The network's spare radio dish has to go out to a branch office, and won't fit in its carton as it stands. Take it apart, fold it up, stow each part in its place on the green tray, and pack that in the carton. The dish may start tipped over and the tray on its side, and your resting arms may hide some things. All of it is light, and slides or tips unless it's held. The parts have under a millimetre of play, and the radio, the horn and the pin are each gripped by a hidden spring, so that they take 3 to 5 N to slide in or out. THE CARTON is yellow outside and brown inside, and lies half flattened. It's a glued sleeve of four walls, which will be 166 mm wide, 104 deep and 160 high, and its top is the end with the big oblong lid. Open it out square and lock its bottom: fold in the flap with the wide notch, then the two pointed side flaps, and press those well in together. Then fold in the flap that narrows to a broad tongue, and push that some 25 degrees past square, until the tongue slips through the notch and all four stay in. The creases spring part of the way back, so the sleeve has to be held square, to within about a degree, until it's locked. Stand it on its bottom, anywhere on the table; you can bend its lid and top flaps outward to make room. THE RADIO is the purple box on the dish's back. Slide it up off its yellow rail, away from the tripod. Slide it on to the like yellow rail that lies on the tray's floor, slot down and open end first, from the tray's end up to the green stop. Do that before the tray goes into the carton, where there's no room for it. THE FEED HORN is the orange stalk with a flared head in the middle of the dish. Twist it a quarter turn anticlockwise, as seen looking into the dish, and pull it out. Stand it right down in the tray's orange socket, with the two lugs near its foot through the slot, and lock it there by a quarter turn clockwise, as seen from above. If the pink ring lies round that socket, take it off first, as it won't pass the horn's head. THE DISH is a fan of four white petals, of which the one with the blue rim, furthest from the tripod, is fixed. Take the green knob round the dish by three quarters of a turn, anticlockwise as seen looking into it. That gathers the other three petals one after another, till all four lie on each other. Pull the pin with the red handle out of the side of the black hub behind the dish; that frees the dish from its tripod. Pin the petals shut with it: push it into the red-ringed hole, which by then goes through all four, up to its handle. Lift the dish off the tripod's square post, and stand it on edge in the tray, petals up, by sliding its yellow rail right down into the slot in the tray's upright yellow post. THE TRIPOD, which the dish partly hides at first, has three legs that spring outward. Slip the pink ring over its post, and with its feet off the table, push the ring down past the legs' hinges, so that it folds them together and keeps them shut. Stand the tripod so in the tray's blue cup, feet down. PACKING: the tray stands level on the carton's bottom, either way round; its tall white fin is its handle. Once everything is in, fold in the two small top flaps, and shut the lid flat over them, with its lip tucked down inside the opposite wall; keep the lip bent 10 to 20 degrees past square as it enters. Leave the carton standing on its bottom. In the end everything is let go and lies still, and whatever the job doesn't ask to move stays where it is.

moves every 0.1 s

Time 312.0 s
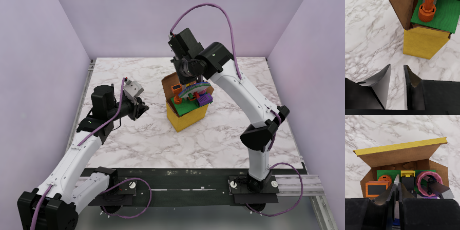C561 R510638367479575562592493539006 L473657350569536563567499426020

R489475504506495510495
R491476503506496509495
R493478502505497508495
R497480500504498506495
R500483499503500505495
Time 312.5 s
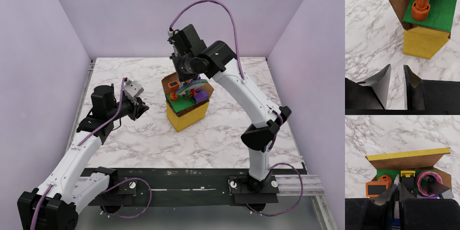C561 R507633368471571564590498543006 L473657350569536563567499426020

R502489499502500503495
R501497499
R500504500
R499508501
R499510501
R499509501
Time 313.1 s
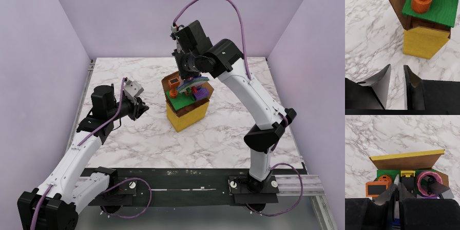C561 R508629368469569566590500543006 L473657350569536563567499426020

R499509501
R499508501
R499508501
R499506501
R499506501
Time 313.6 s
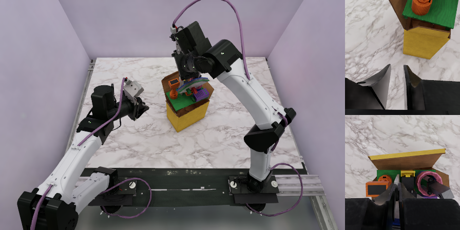C561 R508630368469569565590499543006 L473657350569536563567499426020

R499504501
R499504501
R499504501
R502507499503496501495
R505510497506492503495
R507509496507490504495
R506488497511491508495
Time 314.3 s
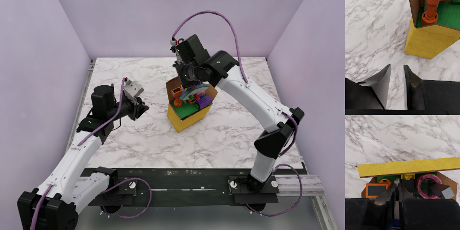C561 R510641366468572562588497548006 L473657350569536563567499426020

R500478501512492511495
R496484503510494508495
R496492500506496505495
R497499498503497503495
R497500498502498503495
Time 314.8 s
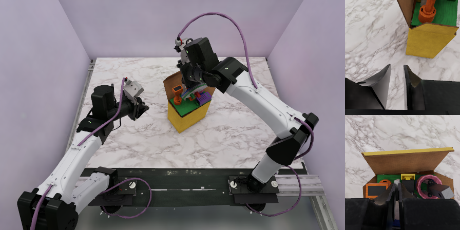C561 R511638367462564566586498551006 L473657350569536563567499426020

R497499498501498503495
R497499498
R497498498
R498498497
R498498497
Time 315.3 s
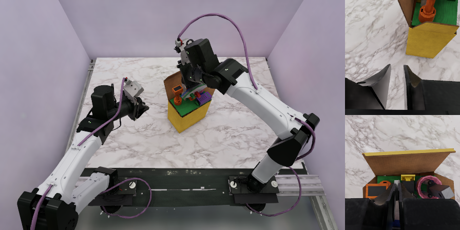C561 R511639367461563567586498552006 L473657350569536563567499426020

R498498498
R498498498
R499498498
hold
hold
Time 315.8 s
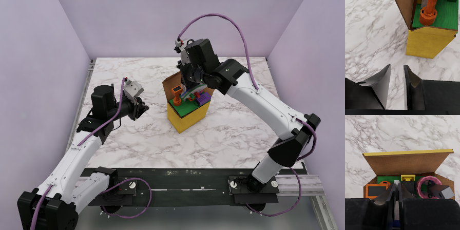C561 R510638367459563566585500553006 L473657350569536563567499426020

hold
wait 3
R502500498501498499495
R502500495501494499495
R502501495500494499495
R502501496500495498495
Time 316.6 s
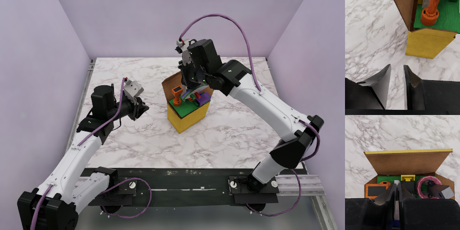C561 R510638366456562565583501555006 L473657350569536563567499426020

R501502498500497498495
R501503498500497497495
R501503498500497497495
R501503498500498497495
R501502499500498497495
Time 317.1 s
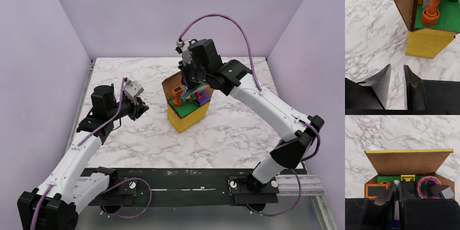C561 R510638365455562564582501557006 L473657350569536563567499426020

R501502499
R501502499
hold
hold
hold
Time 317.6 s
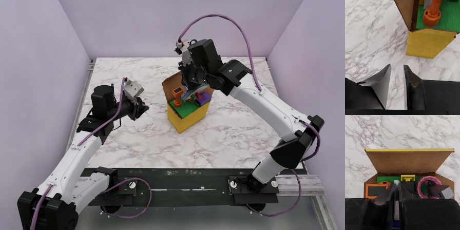C561 R510638365455563563582500558006 L473657350569536563567499426020

hold
R501501500
R502501499501500499495
R502501499
R502501499
hold
R502501499
R502501500
R502501500
R502501500
hold
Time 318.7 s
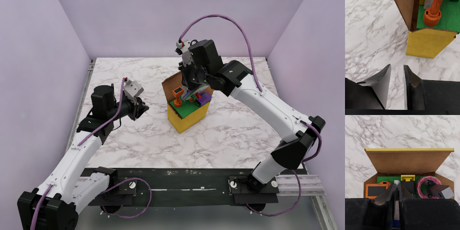C561 R511638365455562564582500558006 L473657350569536563567499426020

R501501501
R502501501
R502502501
R502501501
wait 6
R501502500
R501503499
R501506499
R501509499
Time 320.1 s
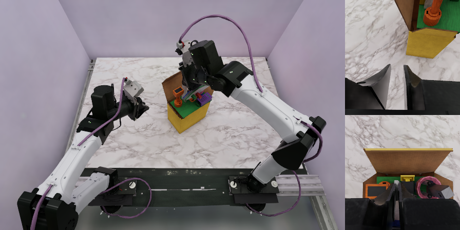C561 R511638365455562565582499558006 L473657350569536563567499426020

R501511499
R500513498
R500515498
R500518499496500498495
R500521500495500497495
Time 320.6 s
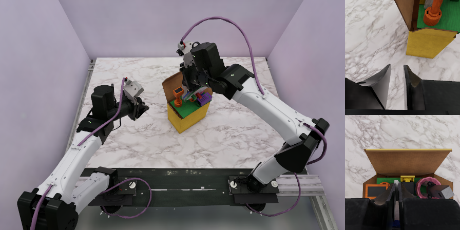C561 R511638365454559566582499558006 L473657350569536563567499426020

R499524501493500496495
R498527502491500495495
R498530503490500494495
R498531503490500494495
R498532502489500493494
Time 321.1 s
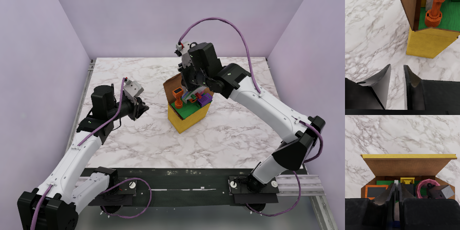C561 R510641366456562565582498558006 L473657350569536563567499426020

R499531501489500494494
R498527502491500495494
R496523504492500497494
R495519505493500499494
R495519505494500499494
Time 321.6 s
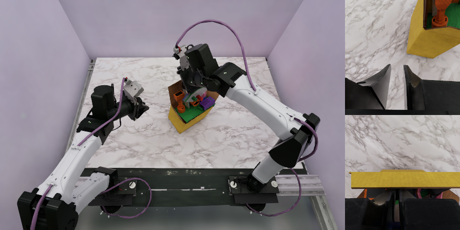C561 R511644365458567562581496558006 L473657350569536563567499426020

R496519504494500499494
R496518504494501500494
R496519504494501500494
R496519504494501500494
R496518504494501500494
R496518504494501500494
R494515507495500499494
R493512511496500499494
R491509515497500500494
R490506517
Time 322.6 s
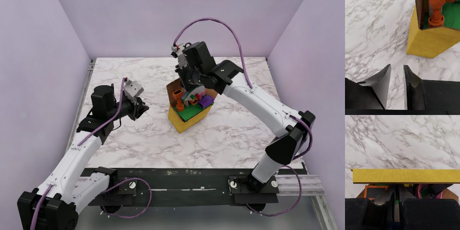C561 R509644368459567562581496558007 L473657350569536563567499426020

R490502514499500500494
R491499511500500500494
R495495504501499501494
R498491500502499502494
R501487496504499504494
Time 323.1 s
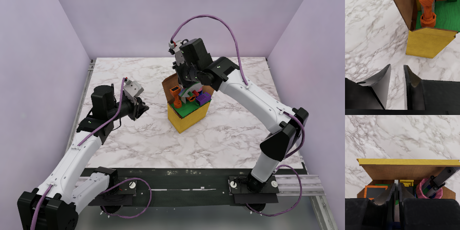C561 R507644371459566563581496558007 L473657350569536563567499426020

R503483493507499506494
R505480490510499508494
R506478489511499509494
R503476491513499510494
R500475494515499511494
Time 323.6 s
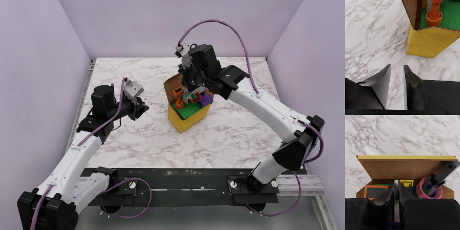C561 R511641367455559568582496558007 L473657350569536563567499426020

R498475496517499512494
R497476497518499512494
R495477498517499512494
R492471499517498514494
R489469500514498514494
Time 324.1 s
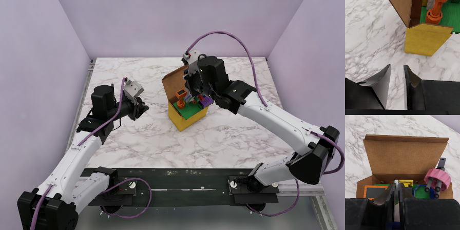C561 R514641365453546575582492557007 L473657350569536563567499426020

R488471501511498512494
R488473502509498510494
R488474501507497509494
R489475500506497509494
R489476499506497509494
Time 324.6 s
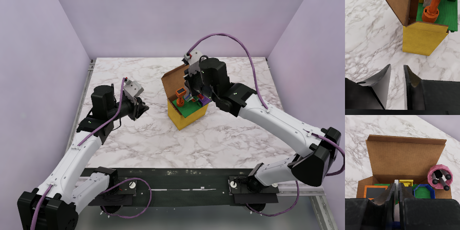C561 R514640366452542577582491556007 L473657350569536563567499426020

R489477499505497509494
R491479498504498508494
R493483497503498507494
R495487497502498506494
R497491498501499504494
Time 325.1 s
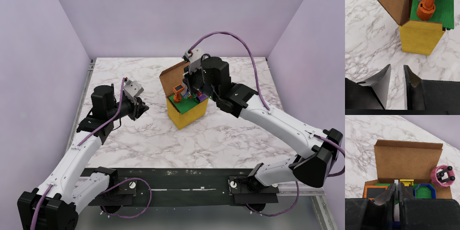C561 R511635366448535578582493557007 L473657350569536563567499426020

R498496499
R499502499
R500504499
R500504500
R501504500
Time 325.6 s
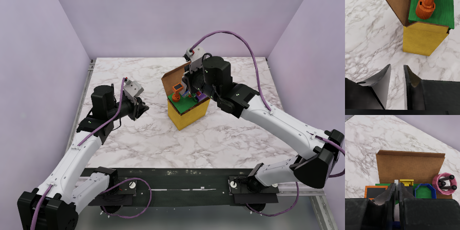C561 R511633365447534578582495558007 L473657350569536563567499426020

R501504500
R501504500
R501504500
R501504500
R501503500
R500503500
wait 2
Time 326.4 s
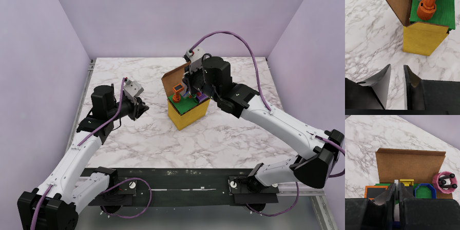C561 R511634365447535578582495558007 L473657350569536563567499426020

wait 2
R504502495
R508504490499501499494
R515506481497501497494
R521507474495501496494
R530501467493502495494
R535498464492503494494
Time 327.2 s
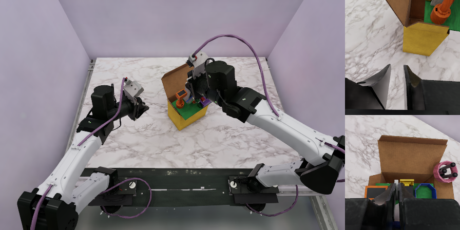C561 R515635358448539576581495559006 L473657350569536563567499426020

R530499471493503495494
R531498470495506496494
R531496469497508498494
R530496465499510499494
R530497463500512501494
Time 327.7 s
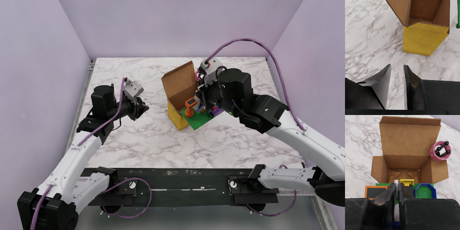C561 R523630345451542576583496556006 L473657350569536563567499426020

R524506468501512501494
R517516475500512501494
R510530484500511501494
R505538490500510501494
R502544496501509502494
